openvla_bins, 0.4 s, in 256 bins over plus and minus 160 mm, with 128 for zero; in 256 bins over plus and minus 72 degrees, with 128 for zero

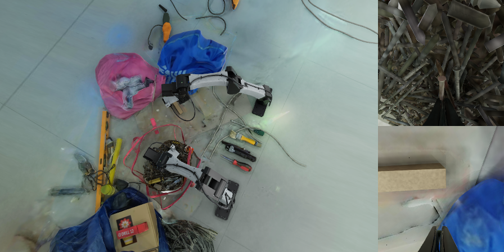R -55 -168 1313, -10 7 99, -53 -85 1, 5. L -142 210 1232, -15 23 96, 77 64 -3, 3. Camera 1281, 0 -29 -96

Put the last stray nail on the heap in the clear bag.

128 128 128 128 128 128 0 129 129 128 128 129 128 41
